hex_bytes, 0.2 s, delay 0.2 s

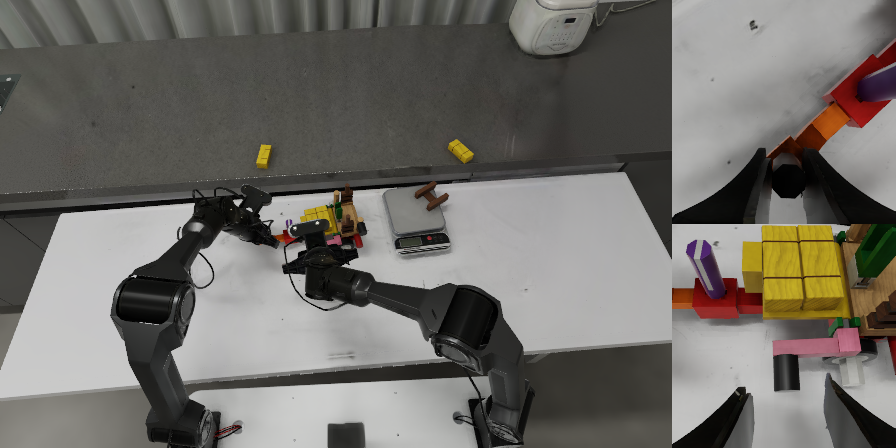R -51 830 440, -7 79 61, 97 -8 21, 39. L -198 866 514, 21 92 32, 85 -1 -53, 16. Camera 933, -1 85 53, 100 2 0

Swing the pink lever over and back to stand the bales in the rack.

7FF8007FE7FC81A7FC993800800800800800800FFF
